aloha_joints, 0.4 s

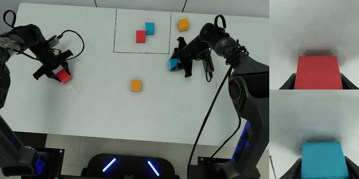R joints 9 129 -90 26 58 75, 407 -160 28, -8 37 -92, -98 -17 2, 39. L joints 6 122 -78 -14 67 -31, 330 294 32, -29 -25 -92, 68 -73 -2, 39. Camera 80 -13 776, 27 2 -96, 6 -100 0
[0.108, 2.123, -1.356, -0.240, 1.176, -0.547, 0.39, 0.156, 2.246, -1.572, 0.449, 1.013, 1.313, 0.39]

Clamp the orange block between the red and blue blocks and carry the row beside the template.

[-0.075, 1.981, -1.271, -0.368, 1.116, -0.965, 0.00, 0.258, 2.049, -1.359, 0.463, 0.927, 1.466, 0.00]
